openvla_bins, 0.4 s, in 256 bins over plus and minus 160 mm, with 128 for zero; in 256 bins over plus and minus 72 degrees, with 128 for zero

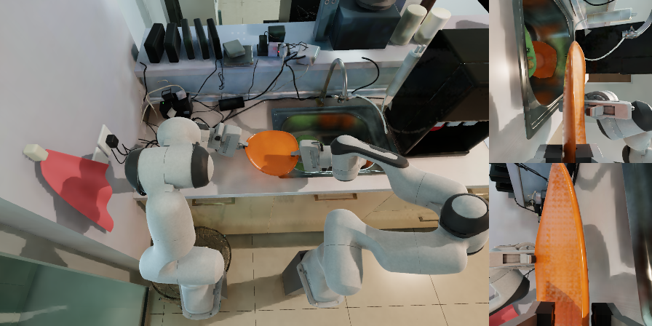R 219 -28 1144, -94 1 35, 30 52 80, 25. L 2 -77 1154, 97 21 13, 22 -46 -86, 8. Camera 1095, -2 -50 -87

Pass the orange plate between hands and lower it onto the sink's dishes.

128 128 129 128 128 128 0 128 128 128 128 128 128 0
